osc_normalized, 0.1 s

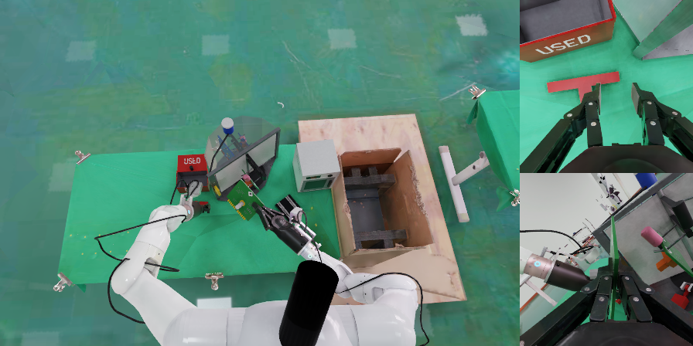R 421 73 255, 69 72 1, 57 -54 -62, 4. L 486 305 58, 39 -12 -91, -23 -97 3, 39. Camera 53 59 1468, 38 0 -93, -2 -100 -1

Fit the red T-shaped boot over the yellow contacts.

[0.000, 0.000, 0.000, 0.000, 0.000, 0.000, 1.00, 0.005, 0.044, 0.002, 0.011, 0.031, 0.029, 0.17]
